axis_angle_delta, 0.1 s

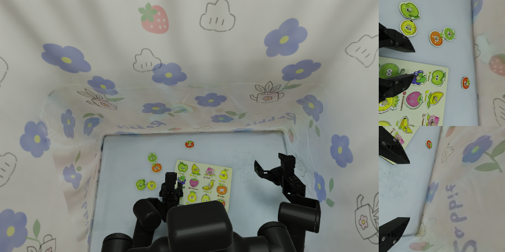R 373 -341 212, 79 20 -58, 23 -97 -1, 108. L 306 93 69, 56 0 -83, -8 -100 -5, 51. Camera 58 5 1291, 41 -1 -91, -7 -100 -2

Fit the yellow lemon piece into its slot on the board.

left position: 0.4 6.4 -0.5; rotation: -0.12 0.16 0.98 14.6; gripper: 5.2
